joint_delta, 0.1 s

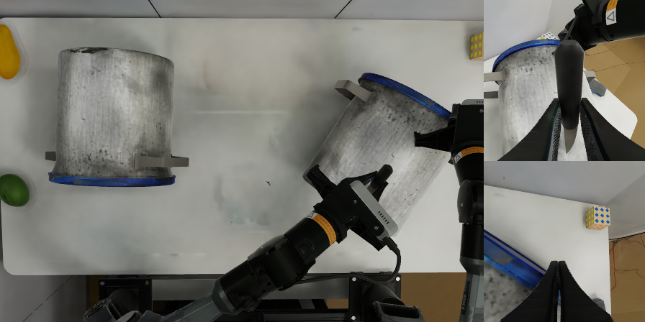R joints -6 90 -76 -7 42 -13, 427 -374 260, 60 -18 -78, 6 -96 27, 0. L joints -58 112 -106 -4 29 -22, 308 -198 343, 44 -76 -49, -69 -63 35, 17. Camera 407 33 1097, -8 -2 -100, -1 -100 2

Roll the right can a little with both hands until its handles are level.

R508499503504513501500 L488497530504500496483
